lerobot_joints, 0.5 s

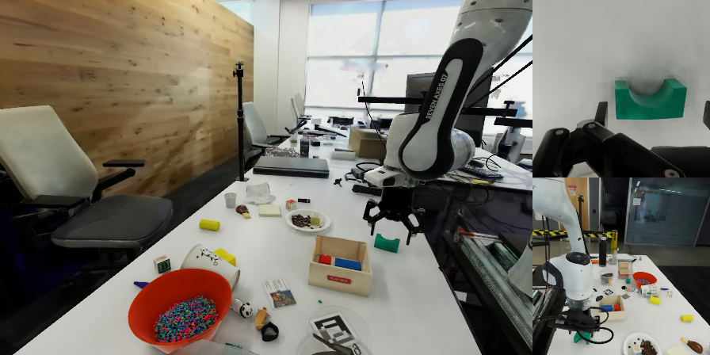R joints -10 7 -7 -168 21 174 -113, 292 -119 33, -1 2 -100, -97 24 1, 88. Camera 441 585 430, 28 -90 -33, -95 -30 1
{"j1.pos": -9.9, "j2.pos": 6.5, "j3.pos": -7.1, "j4.pos": -167.8, "j5.pos": 21.1, "j6.pos": 173.7, "j7.pos": -113.1, "grip.pos": 100}

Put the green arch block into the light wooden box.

{"j1.pos": -12.1, "j2.pos": 9.3, "j3.pos": -5.1, "j4.pos": -166.3, "j5.pos": 22.7, "j6.pos": 175.4, "j7.pos": -114.6, "grip.pos": 54}
